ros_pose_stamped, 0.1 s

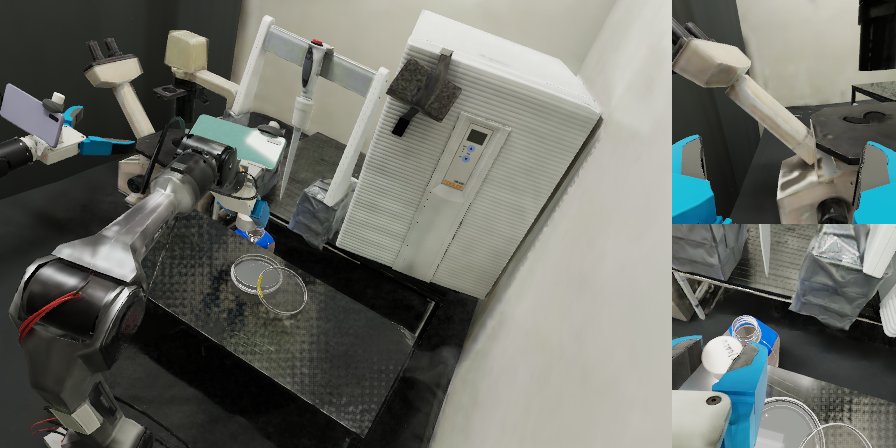R 439 -193 238, 71 11 -69, 17 -99 1, 39. L 542 265 207, 100 0 1, 0 -99 -10, 147. Camera -252 -537 780, 81 19 -55, 39 -88 27
right_pose: {position: {x: 0.4387, y: -0.1930, z: 0.2380}, orientation: {x: -0.917, y: -0.079, z: -0.389, w: 0.029}}
right_gripper: {position: 0.0387}
left_pose: {position: {x: 0.5421, y: 0.2653, z: 0.2066}, orientation: {x: -0.703, y: 0.036, z: -0.709, w: 0.038}}
left_gripper: {position: 0.1472}

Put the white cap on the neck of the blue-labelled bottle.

right_pose: {position: {x: 0.4410, y: -0.1929, z: 0.2324}, orientation: {x: -0.920, y: -0.077, z: -0.384, w: 0.030}}
right_gripper: {position: 0.0338}
left_pose: {position: {x: 0.5421, y: 0.2652, z: 0.2067}, orientation: {x: -0.703, y: 0.036, z: -0.709, w: 0.038}}
